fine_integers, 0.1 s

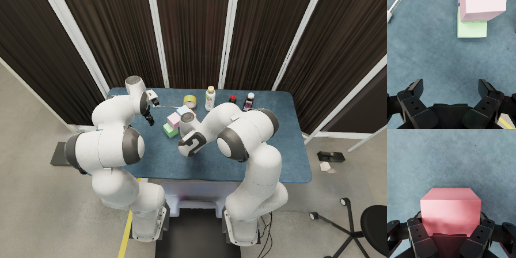R 369 47 44, -1 0 -100, -76 -65 1, 68. L 473 294 189, 0 0 -100, -78 -63 0, 85. Camera -195 -17 1216, 51 3 -86, 4 -100 -2
36918,4739,4398,28517,-13116,-140,6778,47318,29356,18907,-28353,13517,-19,8490

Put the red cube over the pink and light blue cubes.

37203,4837,4866,28500,-13121,-148,2778,47310,29355,18899,-28359,13517,-1,8500
